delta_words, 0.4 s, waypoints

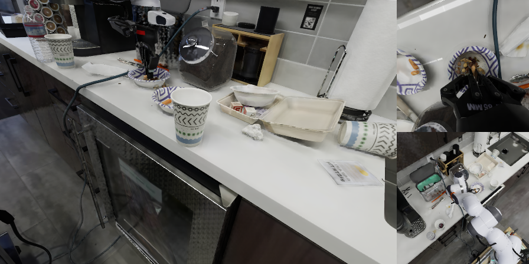R -157 265 738, 0 100 0, -54 0 84, 13. Camera 299, 5 56 82, 100 -9 0

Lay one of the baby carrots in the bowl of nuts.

R near 1 tipaway 0 open 12
